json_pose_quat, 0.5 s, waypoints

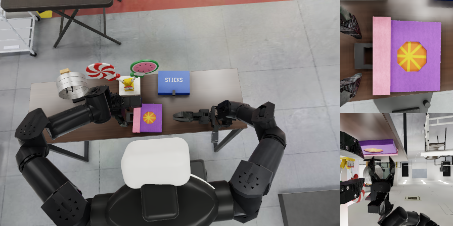R 379 -78 96, 10 100 0, 0 0 100, 39. L 421 155 35, -3 -18 -98, -99 10 1, 70. Camera 38 -32 1269, 30 -2 -95, -11 -99 -1
{"right": {"position": [0.379, -0.078, 0.096], "rotation": [0.036, 0.034, 0.705, 0.708], "gripper": 0.039}, "left": {"position": [0.421, 0.155, 0.035], "rotation": [0.071, 0.667, -0.739, 0.055], "gripper": 0.070}}

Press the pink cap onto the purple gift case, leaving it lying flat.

{"right": {"rotation": [0.035, 0.034, 0.705, 0.707], "gripper": 0.040}, "left": {"position": [0.425, 0.167, 0.107], "rotation": [0.070, 0.668, -0.739, 0.057]}}
